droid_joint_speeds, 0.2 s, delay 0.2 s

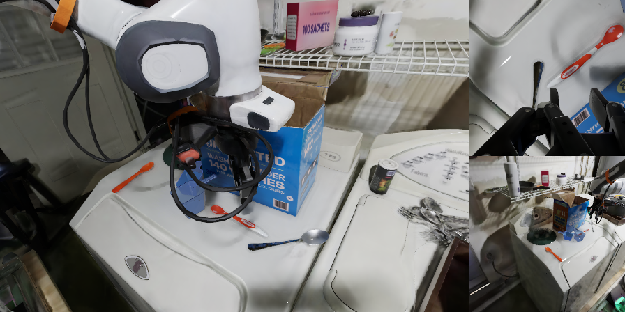R joints -15 -3 -16 -128 1 129 8, 454 -269 139, 6 0 -100, 63 78 4, 34. Camera 189 -485 453, 63 55 -55, 62 -78 -8

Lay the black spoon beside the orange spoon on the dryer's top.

[-0.09, 0.32, 0.05, 0.07, 0.18, 0.20, -0.10, 0.60]
